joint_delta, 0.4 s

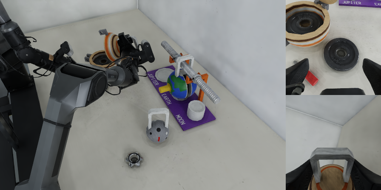R joints 40 136 -90 -35 -43 99, 431 178 156, 44 89 -8, 23 -20 -95, 62. L joints -54 83 -6 -62 -37 17, 225 197 63, 73 -9 -68, -7 -100 5, 98. Camera 126 -558 669, 31 64 -71, 89 -45 -1

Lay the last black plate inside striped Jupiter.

R500500500500500500459 L405559455376444520501
